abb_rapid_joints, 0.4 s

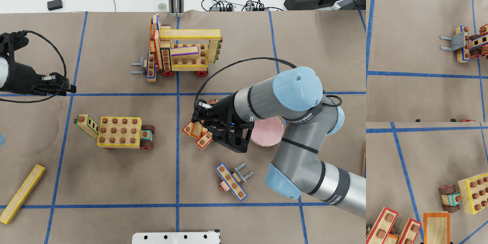R joints 34 -65 105 -56 115 -84, 420 -73 179, 12 52 -84, 25 80 54, 31. L joints -53 -102 -102 -136 -126 -72, 517 309 192, 22 -44 -87, -2 -89 45, 40. Camera 186 -21 805, 35 -1 -94, -2 -100 0
T_ROB_R: MoveAbsJ [33.7,-64.7,104.7,-55.7,114.9,-83.8], vmax, fine, tool0;
T_ROB_R: g_MoveTo 31.3;
T_ROB_L: MoveAbsJ [-52.7,-101.8,-101.7,-135.6,-126.5,-71.7], vmax, fine, tool0;
T_ROB_L: g_MoveTo 40.1;

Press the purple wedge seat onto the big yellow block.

T_ROB_R: MoveAbsJ [33.2,-50.6,96.2,-87.9,112.7,-137.8], vmax, fine, tool0;
T_ROB_R: g_MoveTo 0.0;
T_ROB_L: MoveAbsJ [-60.7,-104.4,-90.1,-119.8,-129.3,-17.6], vmax, fine, tool0;
T_ROB_L: g_MoveTo 40.7;
